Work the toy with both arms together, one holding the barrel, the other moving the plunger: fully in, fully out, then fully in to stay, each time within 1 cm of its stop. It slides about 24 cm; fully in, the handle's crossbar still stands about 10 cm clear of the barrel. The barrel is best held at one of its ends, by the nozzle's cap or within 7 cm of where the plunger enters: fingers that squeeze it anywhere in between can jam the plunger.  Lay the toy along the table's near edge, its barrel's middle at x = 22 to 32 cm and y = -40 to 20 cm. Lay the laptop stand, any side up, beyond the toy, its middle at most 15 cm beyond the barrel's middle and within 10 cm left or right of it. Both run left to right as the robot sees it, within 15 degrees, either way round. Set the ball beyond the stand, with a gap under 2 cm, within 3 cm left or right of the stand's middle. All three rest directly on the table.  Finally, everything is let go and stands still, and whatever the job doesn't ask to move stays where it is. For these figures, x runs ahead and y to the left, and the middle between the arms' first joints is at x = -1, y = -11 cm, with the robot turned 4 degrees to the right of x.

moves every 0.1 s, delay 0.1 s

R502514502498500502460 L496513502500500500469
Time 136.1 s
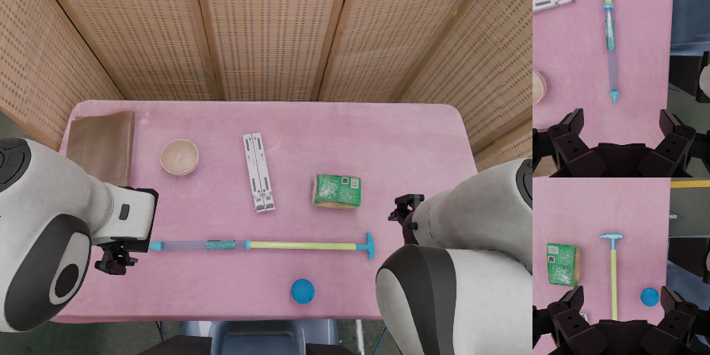C568 R561640271503600504497504400085e554557151 L436644274500600499496499400085e430558157

R505528505496500504460 L493526503501499500469
R507538508497499503462 L490535505501499500472
R507535509500499501472 L490533505501499500481
R506531506501500499481 L490529505500499500490
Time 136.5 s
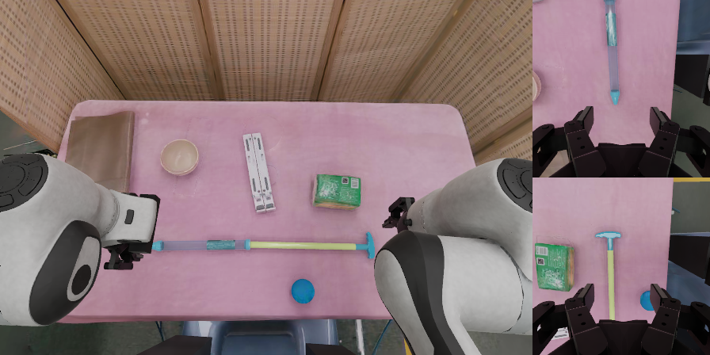C568 R563653273499600500498500400053e555554159 L433655275500600500498500400055e430556161

R508532505500500499491 L490531504
R508534507 L491532504
R507534508 L491531505500499500500
R507533507 L490531505
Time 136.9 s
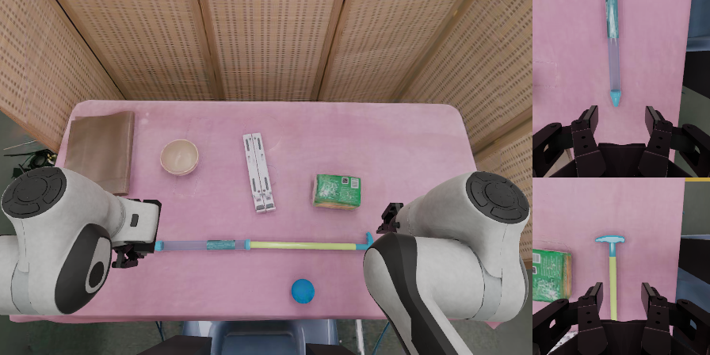C568 R565665275500600500497500400044e556552167 L430667276500600500499500400054e431553168

R507533507 L490531505
R507534507500499500500 L490531505501499500500
R508534507 L490531505
R508531506 L491528504
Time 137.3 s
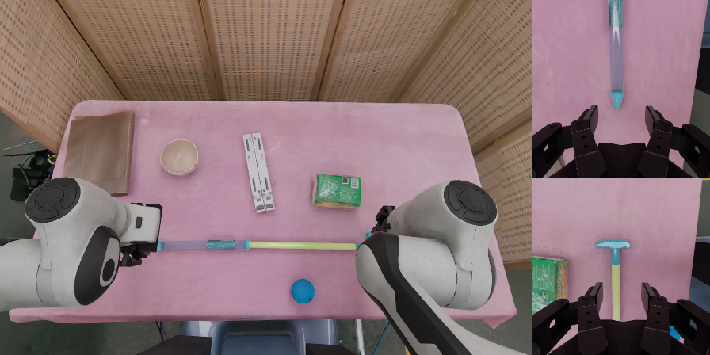C568 R568681278500600500498500400044e557550181 L426681278501600500501500400054e430550182

R506525505 L493524503500499500500
R504519504 L494518503
R502511503 L496510502
R503509503 L497508502
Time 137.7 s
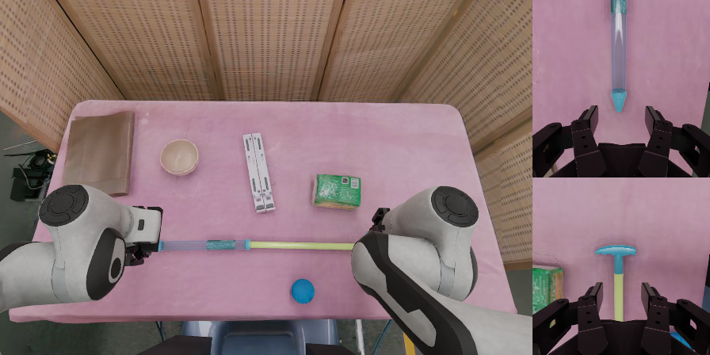C568 R569689279500600500498500400044e558550191 L423690279501600500502500400054e430550192

R503509503 L497508502
R503512503 L496511502
R502510502 L496509502
R502507502 L497506502
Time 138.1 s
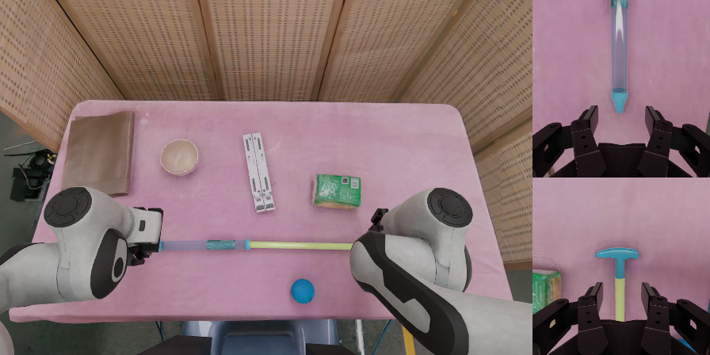C568 R570693280500600500498500400044e559550196 L422693280501600500501500400054e430550196

R502506502 L498506502
R502508502 L498507501500499500500
R502509502 L498507502
R501505502 L498504501
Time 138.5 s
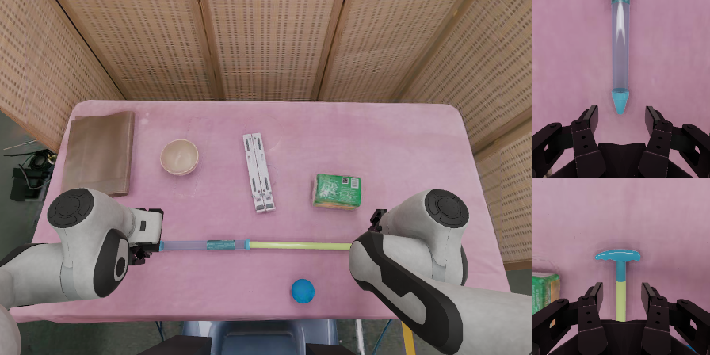C568 R571695280500600500498500400044e559551199 L422695280500600500502500400054e429550199

R501501502 L499502501
hold
hold
hold
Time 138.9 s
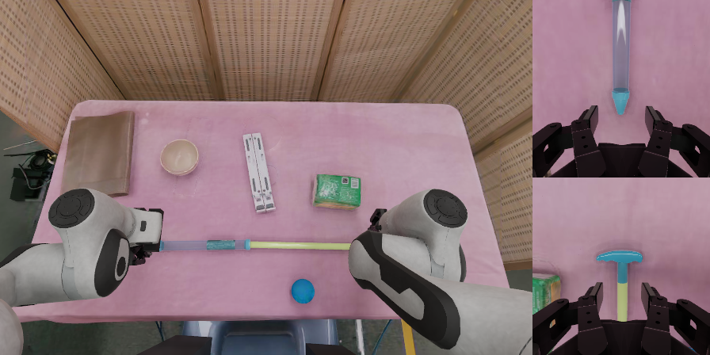C568 R571696280500600500498500400044e559552202 L422696280501600500502500400054e429550203

hold
R500514500 L499514501
R500527500 L499527501
R500534501 L499533501
R499527501 L500526503
R498518502 L501517503
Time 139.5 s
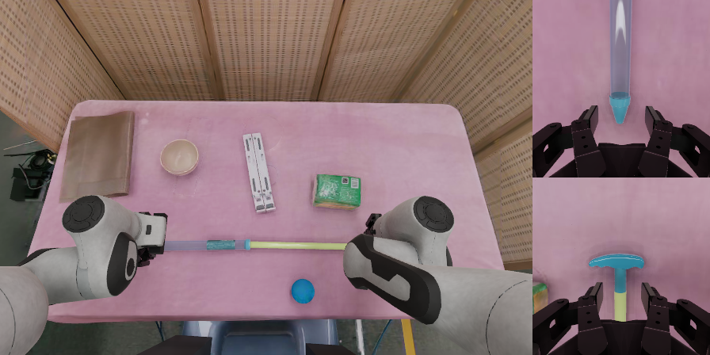C568 R571707280500600500498500400044e560554211 L421707280500600500502500400054e429553214

R499515502 L501514501
R499514502 L501512500
R500511501 L501510501
R499508501 L501508501
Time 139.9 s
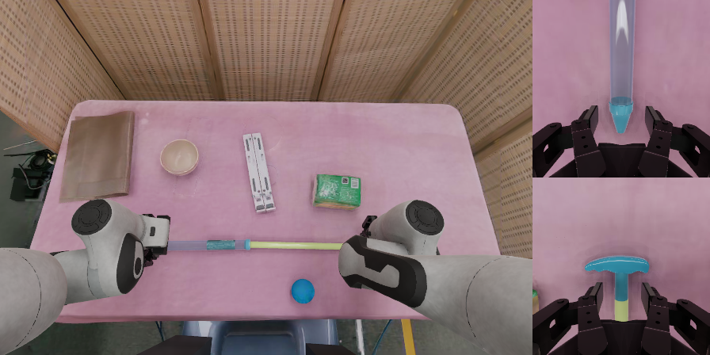C568 R571712280500600500498500400044e560557218 L421712280500600500502500400054e429555221

R500506501 L501506501
R500507501 L501505500
R500507501 L501506500
R500507501 L501507500
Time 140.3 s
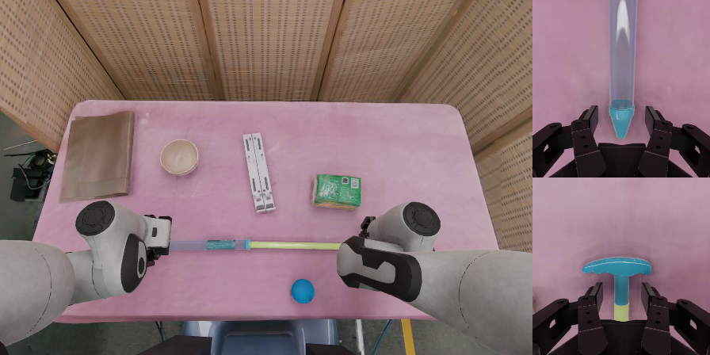C568 R571715280500600500498500400044e561558220 L421715280500600500502500400054e429556224

R499505501501499500460 L501505501500500500460
R500503501500499500460 L500502501500500500460
R500502500500500500460 L500500501500500500460
R500501500500500500469 L501500500500500500460
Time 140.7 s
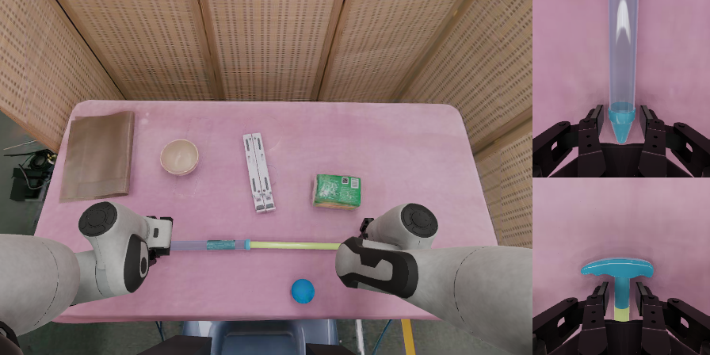C568 R571716280500600500499500400021e561559222 L421716280500600500502500400033e429557226

R500501500500500500479 L501500500500500500468
R500501500500500500483 L501501500500500500470
R500501500500500500483 L501501500500500500470
R494482500500500500483 L501482500500500500470
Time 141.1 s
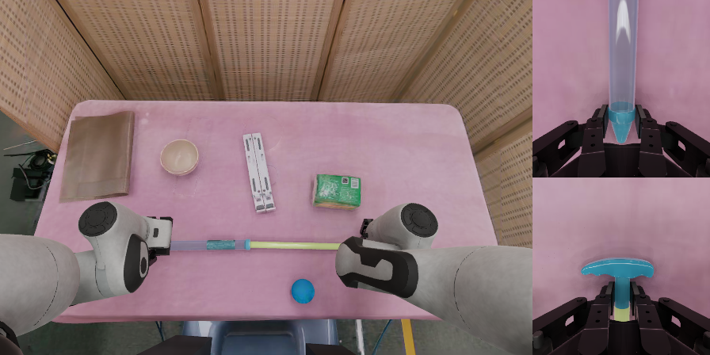C568 R571716280500600500499500400017e560557219 L421716280500600500502500400030e429556222

R489464501 L501463500
R475466500 L501466499
R466486498 L501486497
R463504498 L501506497
